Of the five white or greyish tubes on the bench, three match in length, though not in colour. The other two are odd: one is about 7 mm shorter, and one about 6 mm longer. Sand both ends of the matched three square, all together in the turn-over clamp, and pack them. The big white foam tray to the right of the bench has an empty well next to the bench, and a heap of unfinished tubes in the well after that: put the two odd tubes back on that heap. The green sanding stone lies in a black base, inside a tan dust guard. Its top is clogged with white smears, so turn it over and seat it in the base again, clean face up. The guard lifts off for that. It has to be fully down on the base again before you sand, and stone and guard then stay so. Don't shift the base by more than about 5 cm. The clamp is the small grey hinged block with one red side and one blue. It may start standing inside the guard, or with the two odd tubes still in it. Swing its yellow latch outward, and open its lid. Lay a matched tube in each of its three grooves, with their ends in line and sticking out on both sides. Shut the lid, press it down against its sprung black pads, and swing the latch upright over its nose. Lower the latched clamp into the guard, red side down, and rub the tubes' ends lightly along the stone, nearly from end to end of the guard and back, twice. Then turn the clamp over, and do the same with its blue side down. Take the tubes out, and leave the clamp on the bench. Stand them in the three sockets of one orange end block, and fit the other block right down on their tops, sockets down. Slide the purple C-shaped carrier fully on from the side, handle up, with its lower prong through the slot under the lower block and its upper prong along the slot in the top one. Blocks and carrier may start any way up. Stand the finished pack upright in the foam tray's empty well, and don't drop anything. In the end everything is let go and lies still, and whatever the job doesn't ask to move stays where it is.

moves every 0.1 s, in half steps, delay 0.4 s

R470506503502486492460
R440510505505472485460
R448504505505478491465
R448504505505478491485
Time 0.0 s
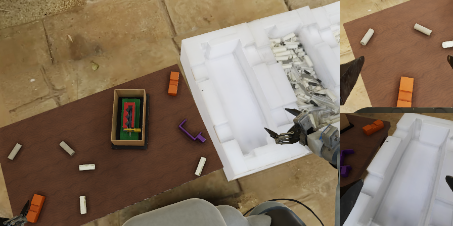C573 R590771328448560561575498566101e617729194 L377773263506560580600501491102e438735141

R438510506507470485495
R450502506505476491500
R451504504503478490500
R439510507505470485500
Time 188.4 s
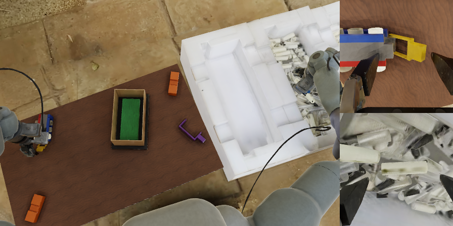C573 R646827383518596520427499568090e622709291 L377809314499600501499501400057e387665256

L504514493494500498494
L504514495
L505514497
L506514502
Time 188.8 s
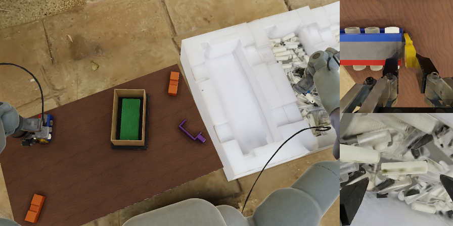C573 R646827383518596520427499568090e622709291 L377809318499600502499502400015e388666257

L505512506
L505512506
L505508504
L505504504
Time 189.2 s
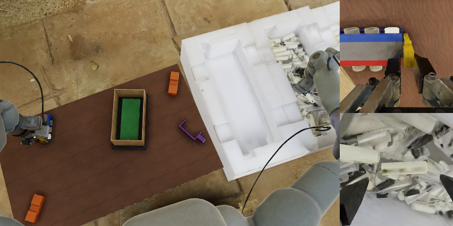C573 R646827383518596520427499568090e622709291 L377809318500600500500500400015e388667258

L505502504
L500500500
hold
hold
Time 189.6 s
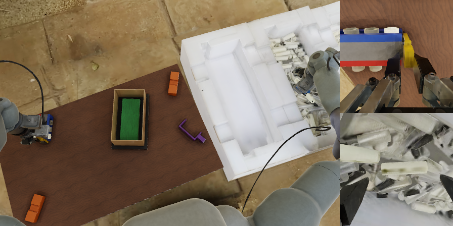C573 R646827383518596520427499568090e622709291 L377809318500600499500499400015e389667259

hold
hold
hold
hold
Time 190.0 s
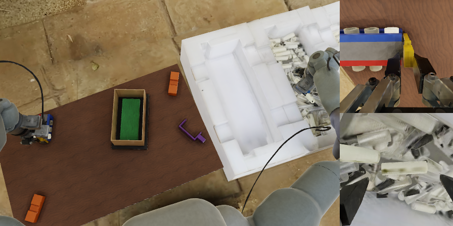C573 R646827383518596520427499568090e622709291 L377809318500600499500499400015e389667259

hold
L502500501500500500510
L502498501500500500510
L502490501500500500508
L502484501
L499454502
L499430502
L500450506
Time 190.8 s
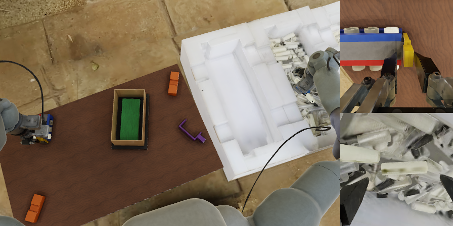C573 R646827383518596520427499568090e622709291 L377808318500600499499499400024e388665258

L503484505
L503502497
hold
hold
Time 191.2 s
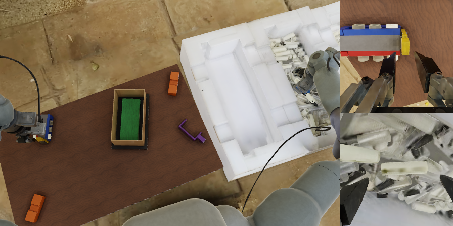C573 R646827383518596520427499568090e622709291 L377799319500600500500500400024e388661256

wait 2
L501504498503514505534
L500504500506530508534
L506502500508536507524
L505500504510534507507
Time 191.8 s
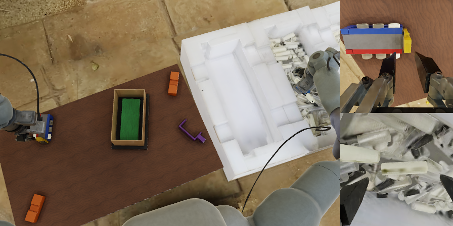C573 R646827383518596520427499568090e622709291 L377798319500600500500500400024e388659255

L506502502510534507500
L506502500508534507500
L506502500508534509500
L504502501510534509500
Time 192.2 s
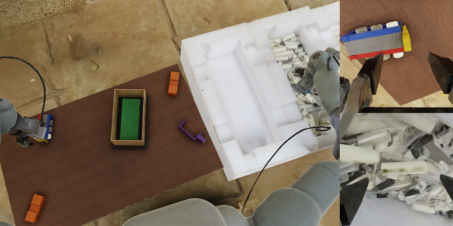C573 R646827383518596520427499568090e622709291 L377799319494600506476504403058e388657254

L506502500510534507500e491494481
L504502499508534507500e489496480
L504502499508534507500
L506500502510534507500
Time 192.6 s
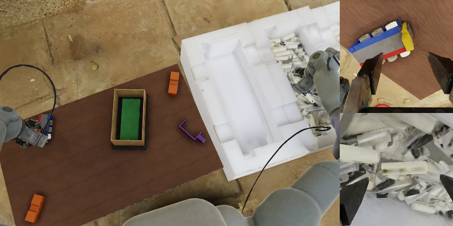C573 R646827383518596520427499568090e622709291 L377800319490599514455508411058e388655253

L504502499510532509500
L504502499508534509500
L504502499508534507500
L502502501510534507500
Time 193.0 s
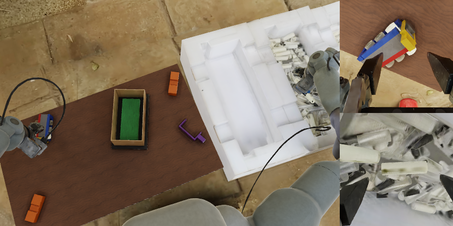C573 R646827383518596520427499568090e622709291 L377801320489597523433510426058e387654250

L502504499510534509500
L502502499508532509500
L502502501508532507500e491504487
L501502502510534507500e491506487
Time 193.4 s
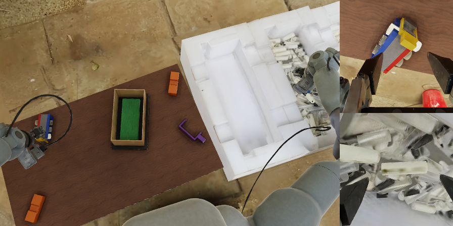C573 R646827383518596520427499568090e622709291 L377801320489594533416509447058e386653248

L500504500510534509500
L503504497508534509500
L501506496508534509500
L501506498508534509500
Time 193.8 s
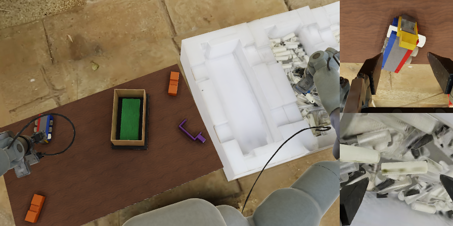C573 R646827383518596520427499568090e622709291 L378802321493590543404506473058e385653247

L499504498503518505500
hold
hold
hold
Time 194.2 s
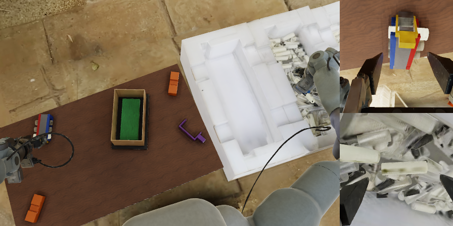C573 R646827383518596520427499568090e622709291 L378802321499587550400500499058e385654247

hold
L500514513
L501528519
L502530520
L500516513
L501512511
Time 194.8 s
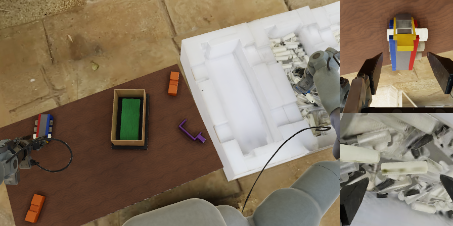C573 R646827383518596520427499568090e622709291 L378803321499587550400499500058e385655248

L501516511
L502516509
L502512509
L502510509
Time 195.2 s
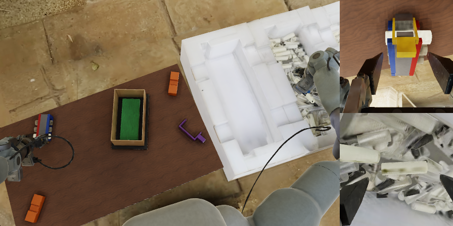C573 R646827383518596520427499568090e622709291 L378807324499587549400499500058e386659251

L503510509
L502510509
L502510507
L501506504
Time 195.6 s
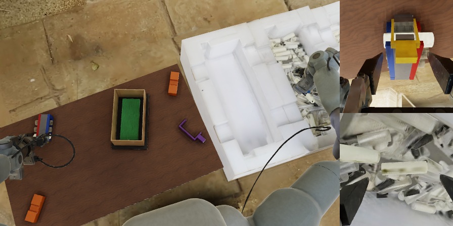C573 R646827383518596520427499568090e622709291 L378810325499587549400499500058e386661253

L503502503
hold
hold
L502500501502502499460
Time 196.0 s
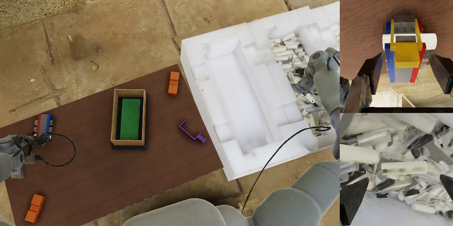C573 R646827383518596520427499568090e622709291 L378812326499587549400499500058e386663254

L502500501502502499460
L499502498500500500460
L499502498498500499460
L499502498500500500460
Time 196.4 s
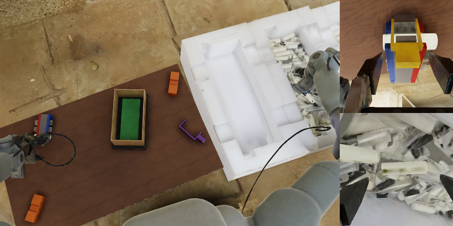C573 R646827383518596520427499568090e622709291 L378812327500587550400499501053e386663254

L499502498500500500460
hold
hold
hold
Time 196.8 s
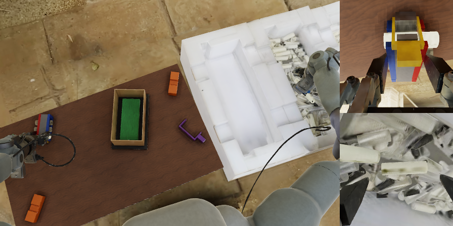C573 R646827383518596520427499568090e623709291 L378812327501586550400500501044e386663254

hold
R479464494500498500467 L501460498
R458426487499496502467 L501416498
R438406490501492504476 L514388510504498495490
R429408493501490504493 L529388515505498491490
R418420488499490504500 L543398509504500487490
R413428484498490506500 L548402508507500485490
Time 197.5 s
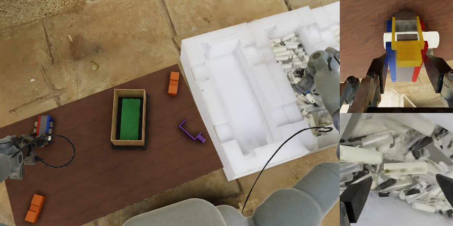C573 R644820381518596519427501568064e626705288 L378806325501587549400500501044e386658251

R413452482500488506500 L551424511507500483490e491468445
R421470485501488504500 L555446510506500481490e489486455
R430484481499490504500 L554460508506502481490
R428488483499492504500 L557468513506502481490
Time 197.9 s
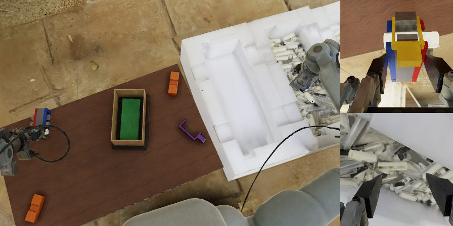C573 R630804377514597518423499564058e632697282 L385786326507586551400508501044e386645241

R430492483499492504500 L559478511504500478490
R427496484499490504500 L562482510504502478490
R428496483499492504500 L560488510504502478490
R422494481499492504500e496516501 L560494510505502476490
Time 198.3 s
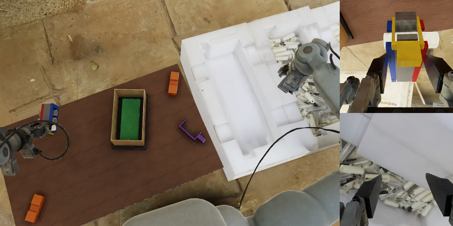C573 R616800374511598519419498559058e634695280 L396778327519583553402521501044e384643234

R426492482499490504500e496518501 L558494507504502478490
R425494480499490504500 L554494508504502478490
R427494478499492504500 L557492511504504478490
R425492480498490506500 L553494510504502478490
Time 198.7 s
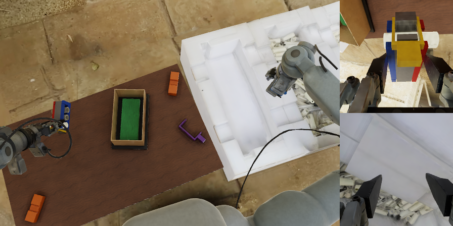C573 R602799370508598518416496555058e633696281 L408777328533577554407537503044e383645233

R427488480499490504500 L549494511504502480490e487530500
R426486482499492504500 L550494509502504480490
R425484484499492504500 L550492509502504480490
R430482483501492504500 L547492510504502480490
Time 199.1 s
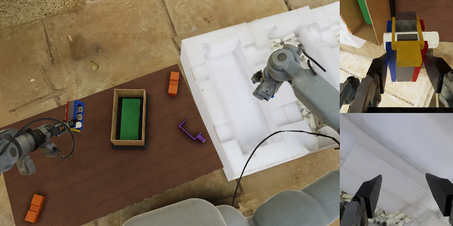C573 R588798366504598518413494549058e632698282 L419777328545571555414550505044e381650234

R426480482501490504500 L547494510504502480490
R428480483499490504500 L546494507502504480490
R427478484498492506500 L545494509501504482490
R430474483501492504500 L547494510501504482490
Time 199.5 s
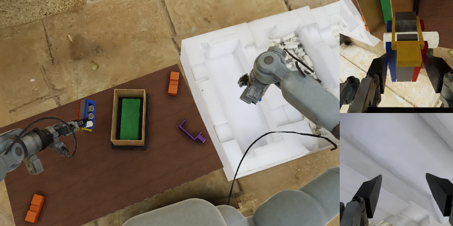C573 R575795362501599517411493545058e630700284 L429776329555563554422562508044e379656235

R432474484501492504500 L547492510501504482490
R430474483501490504500 L544494507501504482490
R432470484501492504500 L544494507501504482490
R430470481501492504500 L543494509501504484490
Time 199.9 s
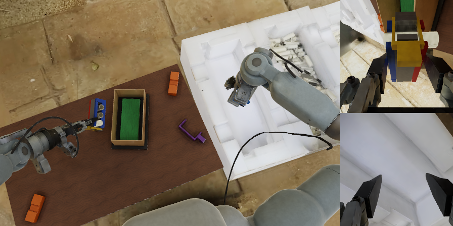C573 R561791359498599516409491540058e628702287 L438776330565554553431572510044e379661239

R432470484501492504500 L543494509501504484490
R430470483501492504500 L544492507501504484490
R434470484501492504500 L542494506500504485490
R432470482501490504500e476486532 L542494506500504485490
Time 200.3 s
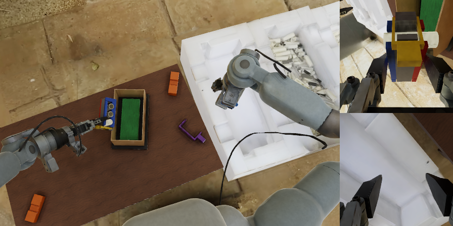C573 R550787355494599516407489535058e625703290 L446776330572547551440579511044e379665242

R432470482501492504500e475480534 L543492509501504484490e506530516
R436472485501492504500 L539494508500504485490
R434474482499492504500 L538494507500504485490
R435472480499492502500 L539494508500504485490
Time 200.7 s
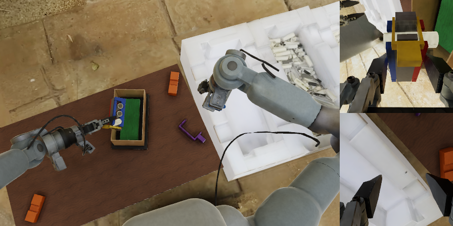C573 R535781351490598515406486530058e619705296 L455776331578538549450586512044e381671247

R434470482501492502500e467476534 L538496507500504487490
R434470482501492504500e469468534 L536496507500504487490
R436470485501490502500 L535496508500504487490
R436474483501492504500 L533498508499502489490
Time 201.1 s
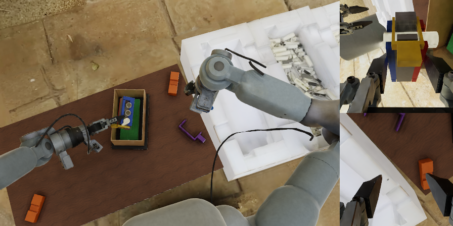C573 R524776348488598514405484525058e615703301 L462776331583532547458590513044e382676251

R437474481501492504500 L529498507499502489490
R437472481501492502500e461468532 L530498505499504489490
R434470482501492504500e459458534 L527500506500502492490
R439474488501492502500 L525498507500502492490
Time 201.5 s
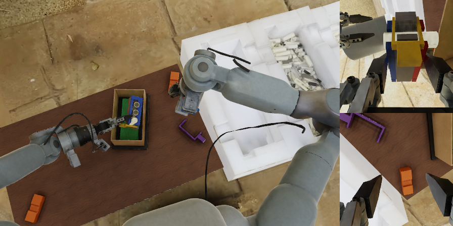C573 R510771345484598514404482520058e607699308 L469777332586525544466593512044e384681255

R439478488501494502500 L523496507500502492490
R440480484501494502500 L521496506500502492490
R463486491e474460517 L513496504e516500522
R479508500e486456512 L509496505e516494522
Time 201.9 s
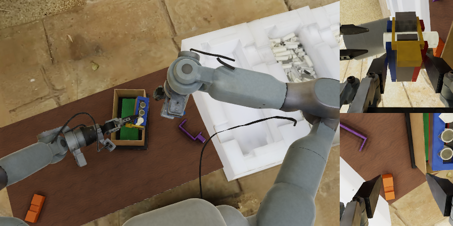C573 R496765340481597513403479514058e598695314 L475778332588520542473596511044e387685258

R491524510 L507496504
R491532503500498500500 L504492507
R491524502 L505492506501500496490
R494522500e492478506 L505492506
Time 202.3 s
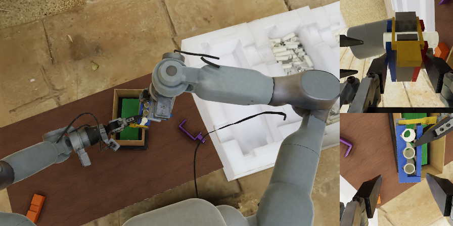C573 R487763338478597513403477511058e592692318 L478779332589518541476597511044e389687261

R492518498e489470507 L505494504e512494516
R497512503 L507492504e513490519
R497510503 L505492504
R495510503 L503492505
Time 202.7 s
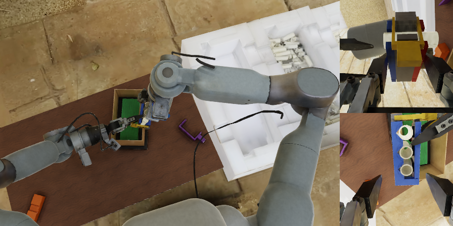C573 R485768338478597512403477510058e591690319 L478779332589517541477597511044e390687263

R495512503e493486504 L503490505
R496512499e493482504 L505490506
R499504502 L503490505e509494511
L503492503e509494511
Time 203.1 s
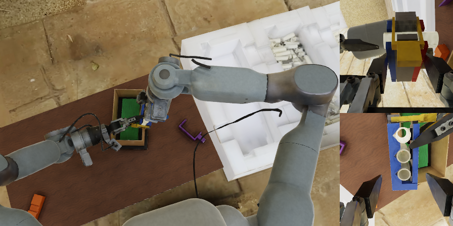C573 R485770339478597513403477510058e589687320 L479780332590517541477597511044e392687264

L503492503
L501492502
L503490505
L503490505
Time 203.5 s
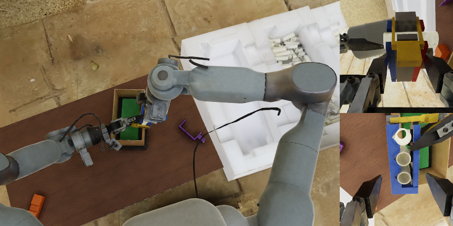C573 R484772339479597512403477510058e588685320 L479779332590517541477597511044e392686265

L503490505
L503490505
L503490505
L501494502
L502496501
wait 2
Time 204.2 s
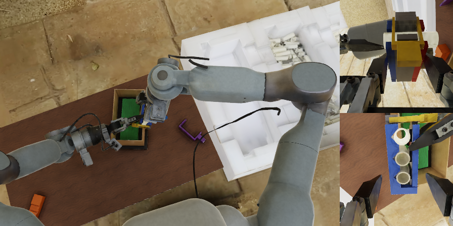C573 R484772339478597512403477510058e588685320 L479779333590516541477597511044e393686266

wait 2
R496518499
R492534498
R495542494498498499500
R499528496
R498520499
R496520501
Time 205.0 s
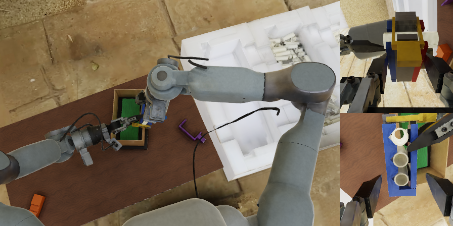C573 R483773339478597513403477510058e588685320 L479779333590516541478597511044e393685266

R499522498
R501520498
R498516499
R498516499
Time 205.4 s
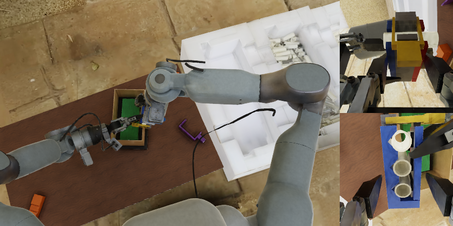C573 R482779339478597512403477510058e586688321 L479779333590516541478597511044e393685266

R499516498
R499516498
R499512498
R501506498
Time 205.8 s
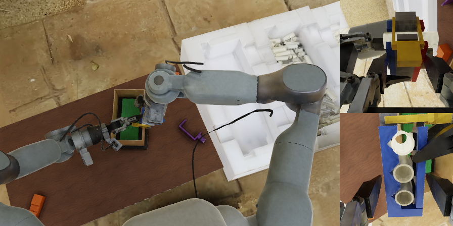C573 R481781340478597512403477510058e585689321 L479779333590516541478597511044e393685266

R501504498
R501504498
R501502498
hold
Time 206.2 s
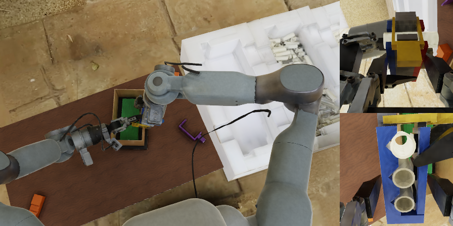C573 R481783340478597512403477510058e585690321 L479779333590516541478597511044e393685266

hold
R501502498500500500460
R501500498500500500460
R501500498499500502460
R501500498499500502460
R501500498500500500460
R501500498500500500460
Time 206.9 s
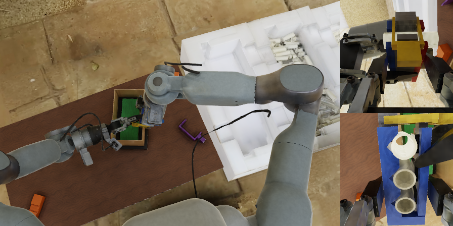C573 R481783340478597512403477510041e585690321 L479779333590516541478597511044e393685266

hold
hold
hold
hold
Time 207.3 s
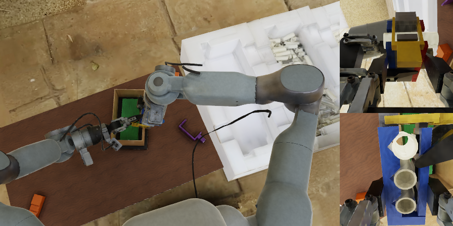C573 R481783340478597512403476510041e585690321 L479779333590516541478597511044e393685266

L500500500500502500516
L499500502500502500516
L499500502500500500513
L498506499
R499498504 L497508497
L497508497
L497508497
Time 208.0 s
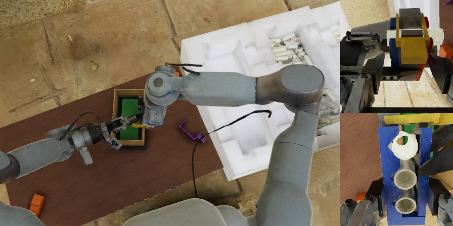C573 R481784339478597512403477509041e585691321 L480777333590515541478597512058e393685266

R501500504 L471502485
R503500505499500498490 L443496473
R503502505 L439494475
R503502505 L442496476499498504500
R503502505501498498490 L437496473498496508500
R503502505 L440498476496496507500
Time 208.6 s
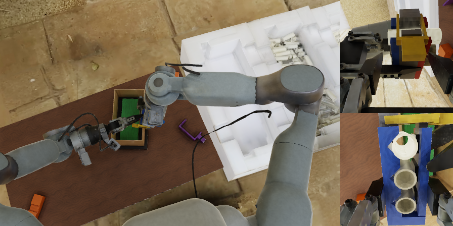C573 R482784339478597511403477510041e585691321 L474777330590515541478597512058e391684264

R487502502497498495490 L442500476495494511500
R472504496497496491490 L437502475493492515500
R466504496497496491490 L440500476496492513500
R470504497497496491490 L445500475496494513500
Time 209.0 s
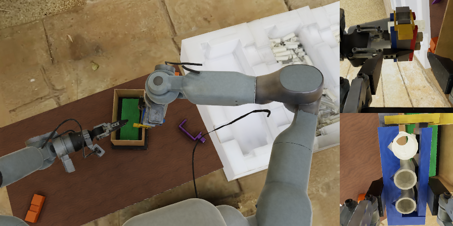C573 R482785340479597511403478509041e583691321 L462776326588519543474596510058e386679257

R471504500497496489490 L439502473494492513500
R471504500498496491490 L442500476494492513500
R469504499498496491490e441480507 L441502474494492513500e480472448
R471506500497496491490e439476507 L440500476496494513500e481474446
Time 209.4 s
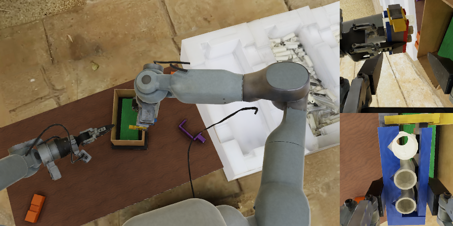C573 R478786338485599507401484507041e576691323 L452776322584528546466594506058e382673250

R470502502498496491490 L444500479497492511500
R486500506 L470498489496496507500
R489500503499500496490 L475500486496498505500
R489502503497498495490e468480501 L472502488498496508500
